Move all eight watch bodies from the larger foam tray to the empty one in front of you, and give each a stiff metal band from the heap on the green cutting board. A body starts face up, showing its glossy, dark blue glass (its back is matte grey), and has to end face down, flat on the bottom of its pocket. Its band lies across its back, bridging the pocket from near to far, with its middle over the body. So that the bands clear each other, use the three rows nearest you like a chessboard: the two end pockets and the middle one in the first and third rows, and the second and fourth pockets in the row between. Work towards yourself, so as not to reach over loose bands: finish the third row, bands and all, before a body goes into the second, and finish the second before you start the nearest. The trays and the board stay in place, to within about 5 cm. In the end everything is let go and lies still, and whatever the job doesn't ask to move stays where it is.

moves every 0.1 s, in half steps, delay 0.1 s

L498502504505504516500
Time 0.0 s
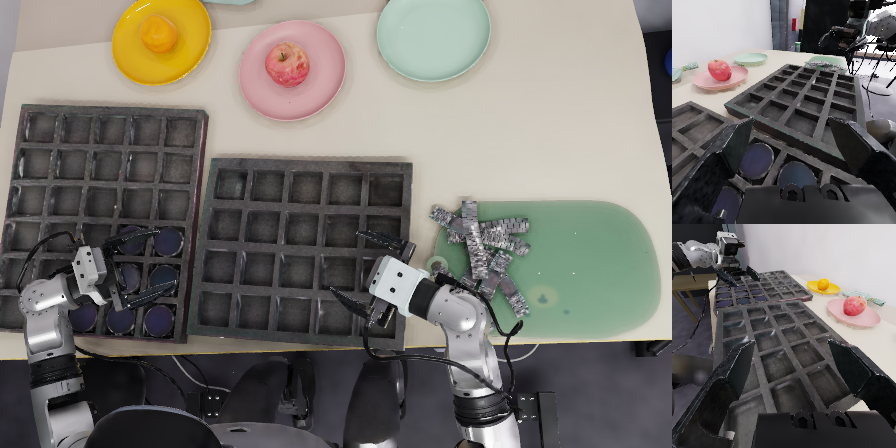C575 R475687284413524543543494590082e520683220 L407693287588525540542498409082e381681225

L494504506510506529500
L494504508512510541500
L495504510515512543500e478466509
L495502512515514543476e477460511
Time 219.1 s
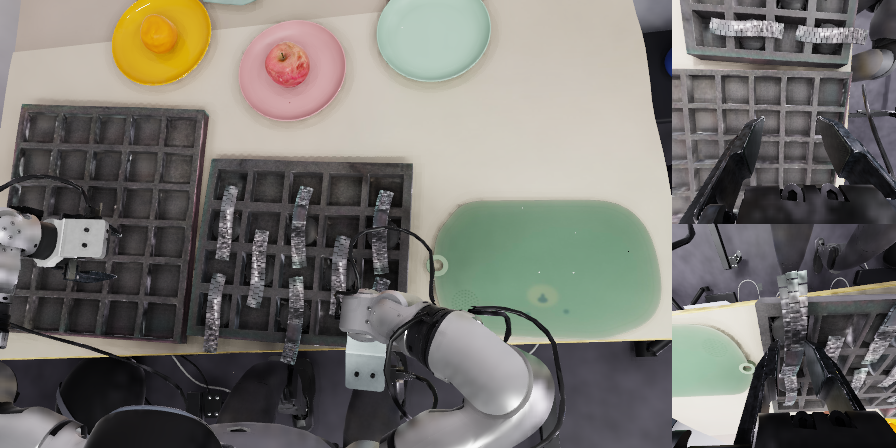C575 R484703264498600500400498507026e519633248 L389688286534594499500499400058e376644241

R504524500500496508490
R504522498
R504516500
R504512500
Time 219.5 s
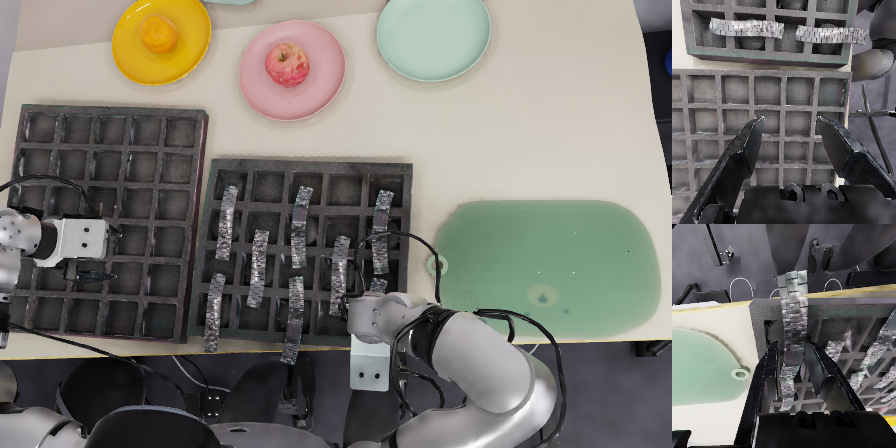C575 R484707263494600500400494504026e520634248 L389688286534594499500499400058e376644241

R504508500
R504506498
R504506498498502498514
R504506498498502498512
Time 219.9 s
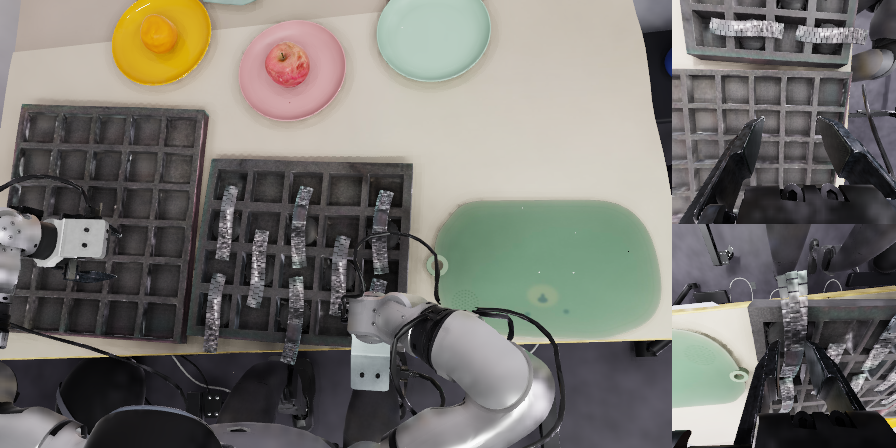C575 R484707264494600500400494504027e520635248 L389688286534594499500499400058e376644241

R504506498498502498509
R504504498
hold
hold
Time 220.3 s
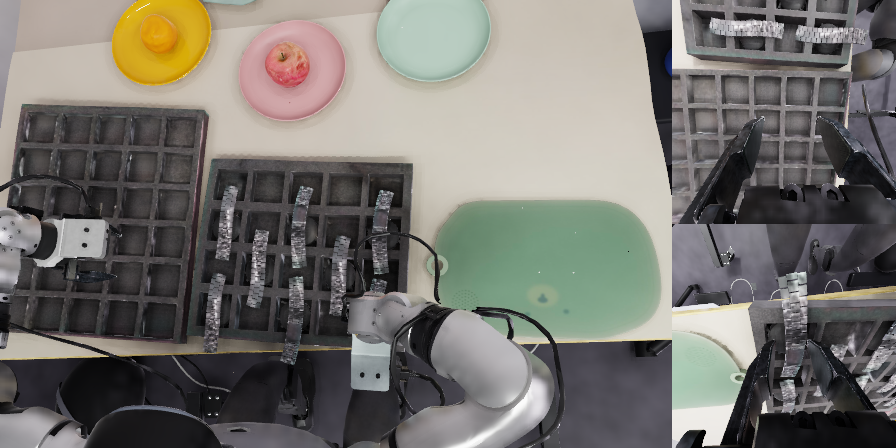C575 R484708263494600499400494505036e520634247 L389688286534594499500499400058e376644241

R502480500
R502458500
R529438508
R553434513
R573446518498498502540
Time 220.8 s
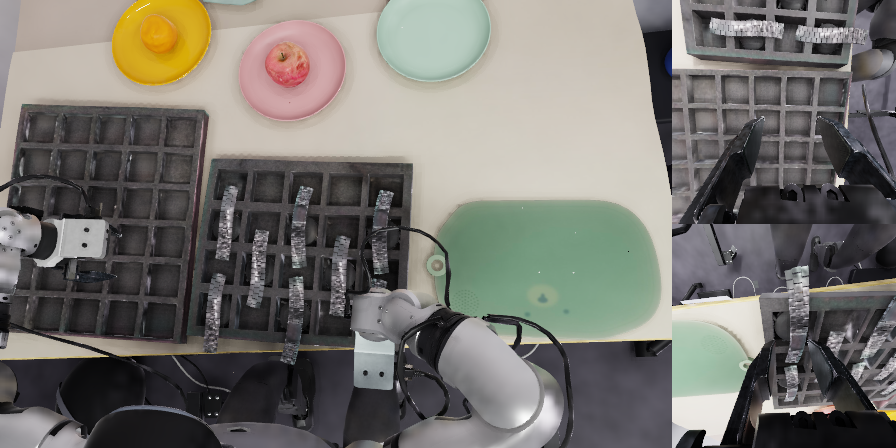C575 R489699266495600501400495507036e522632243 L389688286534594499500499400058e376644241

R569462516498496502540
R561474515498496500531
R539484512500498500512
R533484510
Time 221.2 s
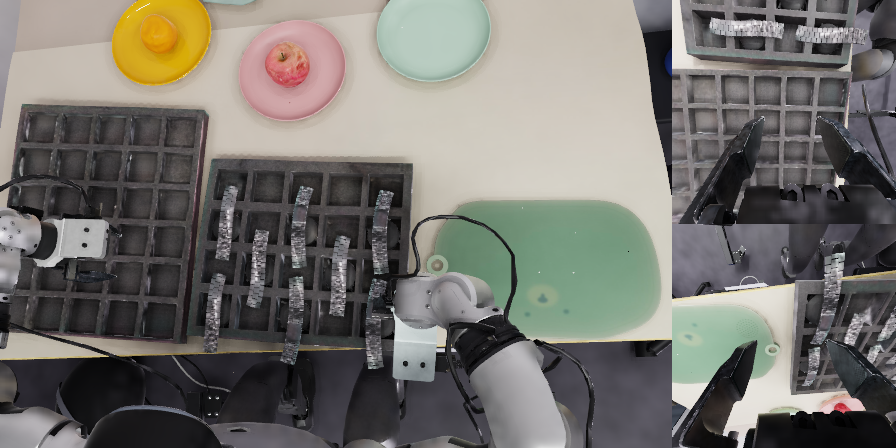C575 R500694268495600499400495506080e525632237 L389688286534594499500499400058e376644241

R529484512
R531484512
R525486513
R519486511
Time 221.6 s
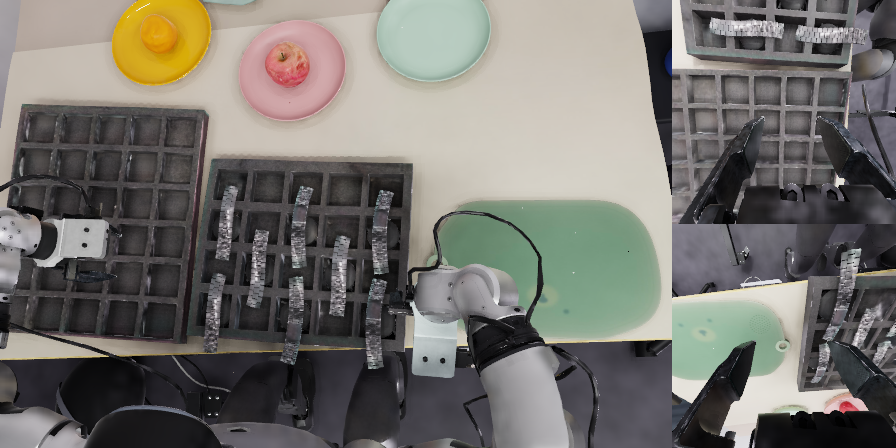C575 R505693269495600499400495506080e525632236 L389688286534594499500499400058e376644241

R515486511
R513486511
R513488511
R513488511
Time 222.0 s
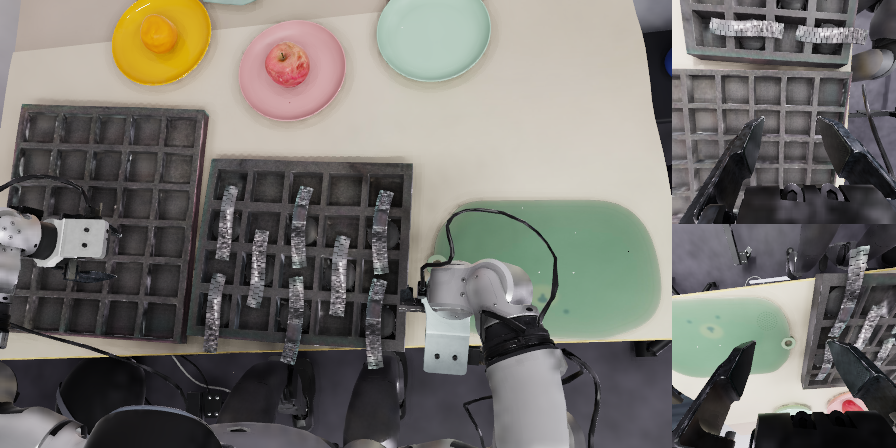C575 R508692270495600499400495506080e525632236 L389688286534594499500499400058e376644241

R509490510
R504492508
R500494506
R498494504
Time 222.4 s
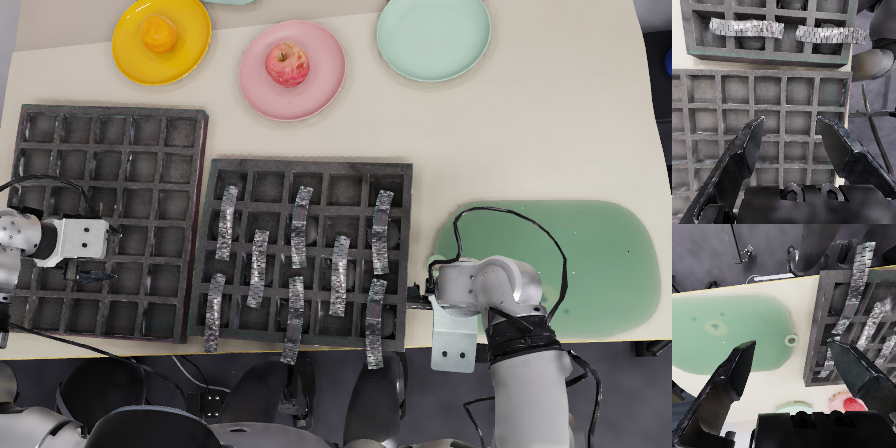C575 R510691271495600499400495506080e525632236 L389688286534594499500499400058e376644241

R498494504
R496494504
R496496504
R498496504
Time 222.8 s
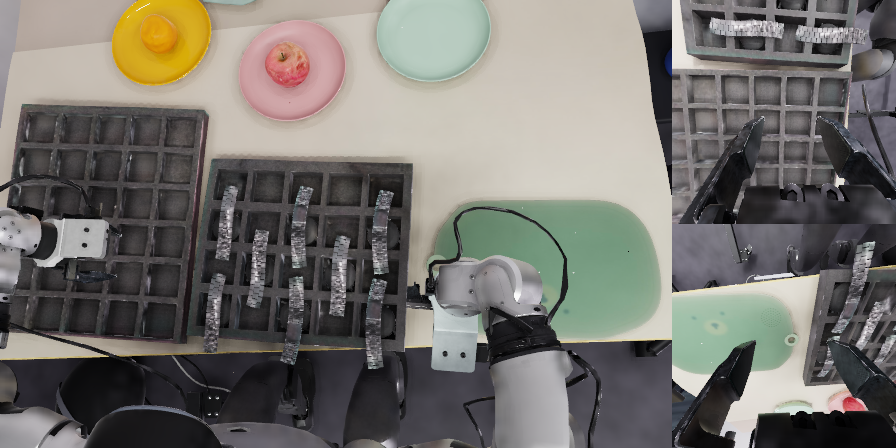C575 R510691271495600499400495506080e525632236 L389688286534594499500499400058e376644241

R498496502
hold
hold
hold
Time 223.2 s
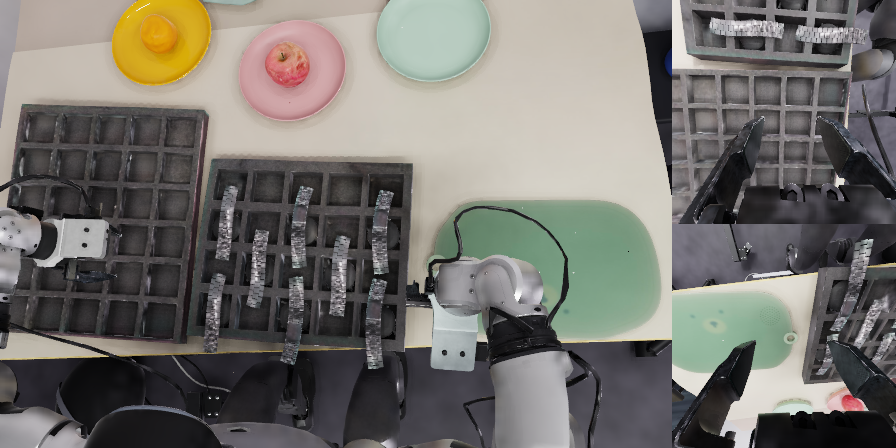C575 R509690271494600500400494506080e525632236 L389688286534594499500499400058e376644241

hold
hold
hold
hold
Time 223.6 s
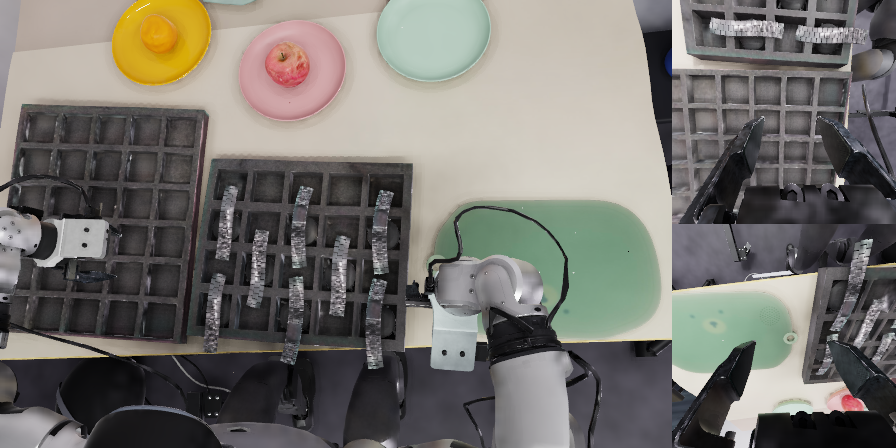C575 R509690271494600500400494506080e525632236 L389688286534594499500499400058e376644241

hold
hold
hold
hold
